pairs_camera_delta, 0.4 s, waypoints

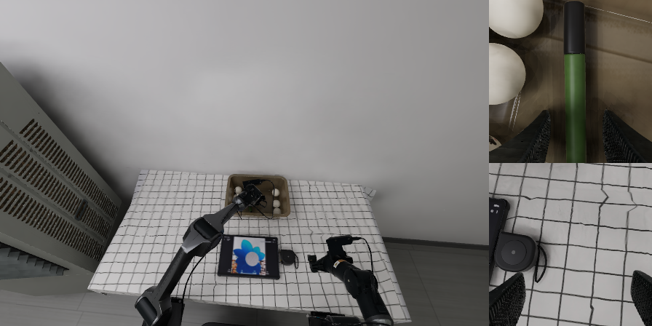R 284 345 752, -9 16 98, 99 -9 11, 81. L 24 203 1034, -4 37 93, 98 -16 11, 39. Camera 936, 1 -65 -76

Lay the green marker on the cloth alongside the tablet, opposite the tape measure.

R: position x=+7 y=+2 z=-3 rotation rx=-0.2 ry=+2.0 rz=+3.0 grip=+1 | L: position x=+0 y=-1 z=+0 rotation rx=+0.2 ry=-0.1 rz=-0.2 grip=+1
